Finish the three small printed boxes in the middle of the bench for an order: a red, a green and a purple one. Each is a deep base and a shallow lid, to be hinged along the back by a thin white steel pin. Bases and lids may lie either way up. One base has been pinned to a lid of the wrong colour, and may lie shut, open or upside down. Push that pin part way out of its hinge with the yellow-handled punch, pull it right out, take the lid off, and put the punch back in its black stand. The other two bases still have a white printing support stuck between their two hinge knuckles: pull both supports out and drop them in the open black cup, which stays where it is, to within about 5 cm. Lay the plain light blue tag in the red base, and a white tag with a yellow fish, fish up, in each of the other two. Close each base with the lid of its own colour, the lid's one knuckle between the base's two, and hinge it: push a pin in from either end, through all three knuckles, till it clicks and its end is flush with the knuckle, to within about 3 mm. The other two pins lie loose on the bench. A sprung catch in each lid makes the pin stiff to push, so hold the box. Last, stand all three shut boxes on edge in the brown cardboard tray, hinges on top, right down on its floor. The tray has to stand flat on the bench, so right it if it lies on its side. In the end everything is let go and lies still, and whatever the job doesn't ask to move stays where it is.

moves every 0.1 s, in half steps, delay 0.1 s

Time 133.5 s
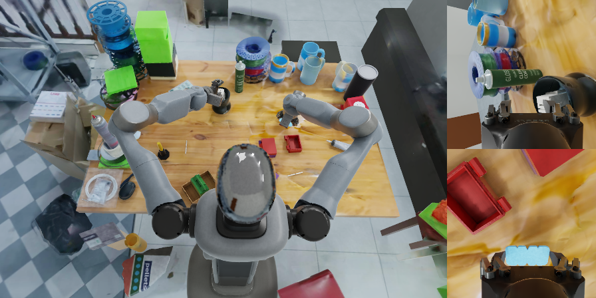C561 R583797455509595531415491552075e613676366 L496761488536557574476582448057e418675371

R518458455479554527490
R522466453479556529490
R524470451479560529490
R526478451477558527490
R522482455479554527490
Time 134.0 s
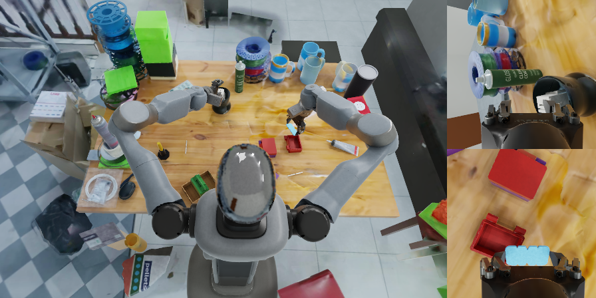C561 R587790437492599507457491590075e623676357 L496761488536557574476582448058e418675371

R522490461483550525490
R520496463483544521490
R513498479489528513490
R510498496496516506490
R504496502500508502490e510510492
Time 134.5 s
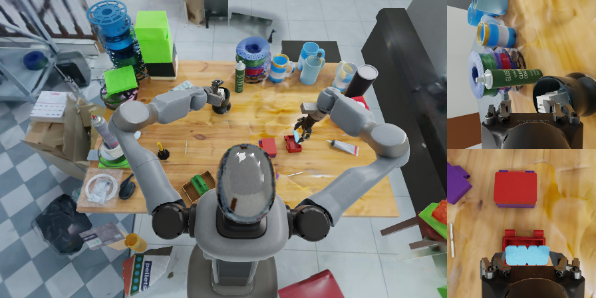C561 R590789427475597497492501600075e631680350 L496761488536557574476582448058e418675371

R504496506
R500496506
R502496506
R502496506
R504496508
R504496508
R502496506
R502496506
R502496506
R504496506
R504496506
R502498504
R502498504
R502496504
R502496504
R502498504
R502498504
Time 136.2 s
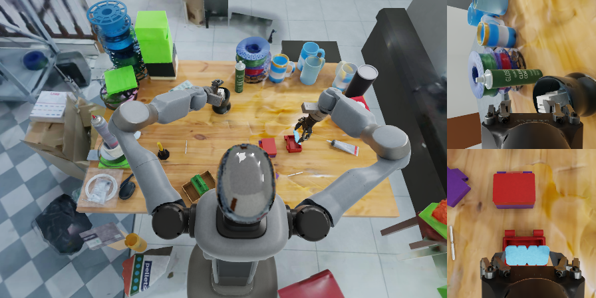C561 R591789427475597498494501600075e632682349 L496761488536557574476582448058e418675371

R502498504
R502498504
R502498504
R502498504
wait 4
R498504498
R496508496
R494522492
R493534488500498502490
R495538488
R500538490
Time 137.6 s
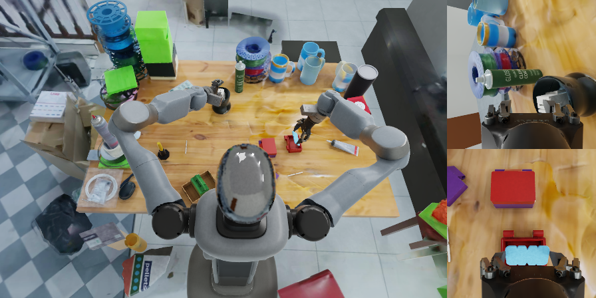C561 R590793427474597499494499600075e632683349 L496761488536557574476582448058e418675371

R504532494
R508528496
R508520498
R506514498
R502506500
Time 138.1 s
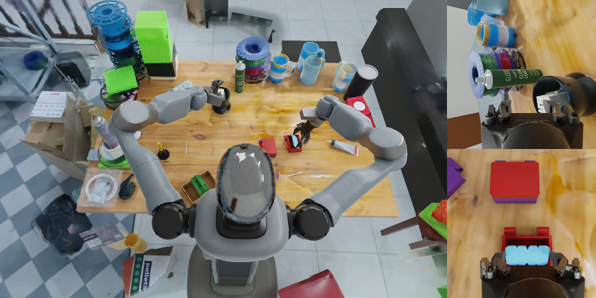C561 R591799426474596499493500600075e632685350 L496761488536557574476582448058e418675371

hold
hold
R500502496
R500502496
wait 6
R500500500500500500514
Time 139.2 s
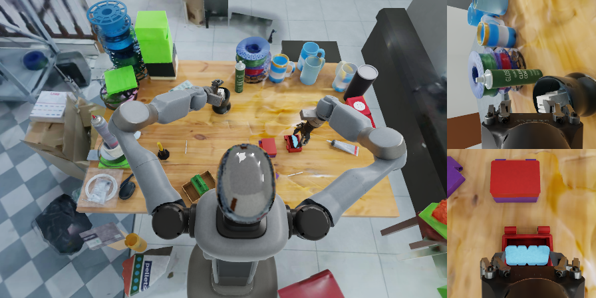C561 R591800426474597498493500600075e632686350 L496761488536557574476582448058e418675371

R500500500500500500510
R500500500500500500508
hold
hold
hold
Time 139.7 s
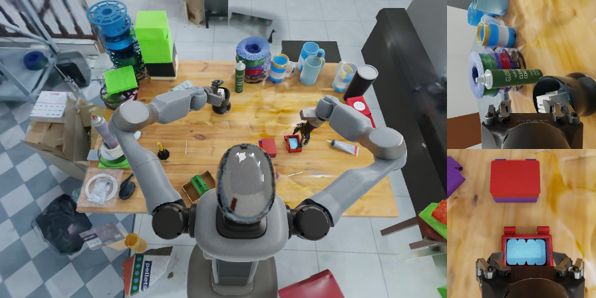C561 R591800426474597498493500600084e632685350 L496761488536557574476582448058e418675371

hold
R500498500
R500496500
R496482500
R494470498
R472470495500498502519
R452476492500496504519
R413486484500496504513
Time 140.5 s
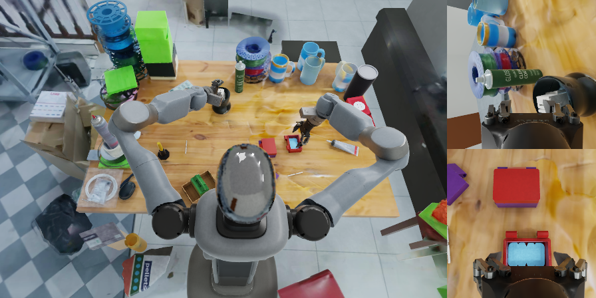C561 R588795425474596498493500600095e632683350 L496761488536557574476582448058e418675371

R385494480
R376498472
R387498474498500498500
R423498482
R451498486500500498500
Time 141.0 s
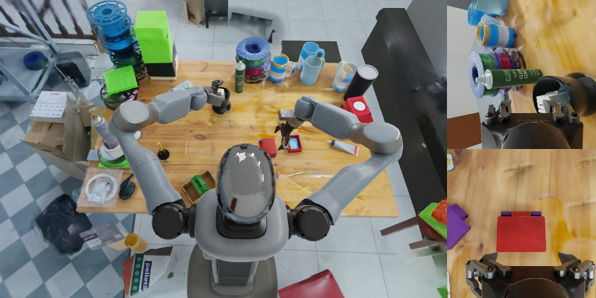C561 R563794420474596498493500600103e628681354 L496761488536557574476582448058e418675371

R482502495
R488500497
hold
hold
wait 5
R496506498
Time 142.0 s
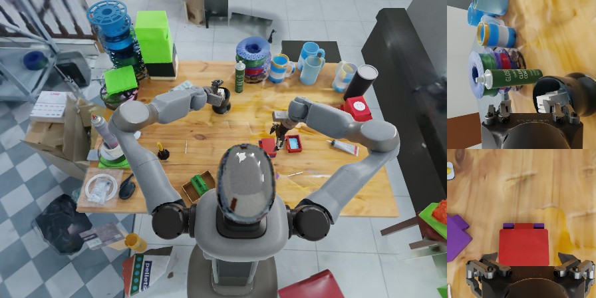C561 R559794419474597498493500600103e626682356 L496761488536557574476582448058e418675371

R492512494
R485524489
R481534487
R485530489
R492520492
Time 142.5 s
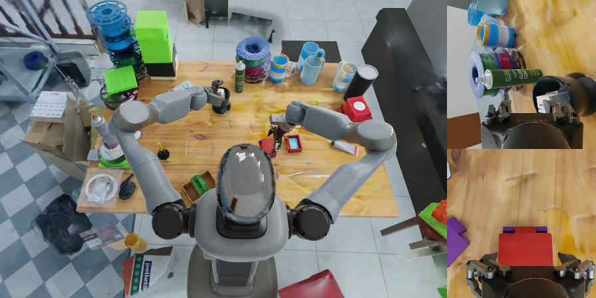C561 R556799418474597499493500600103e625683358 L496761488536557574476582448058e418675371

R496510498498498500460
R498504498498498500460
R500500502500500500460
R502500500500500500460
R502500500500500500460
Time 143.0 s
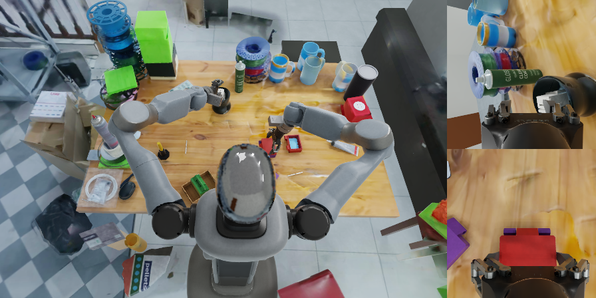C561 R555801417475597498493501600093e624684359 L496761488536557574476582448058e418675371

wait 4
R500492500
R500484500
R502464500
R502448500
R516452503
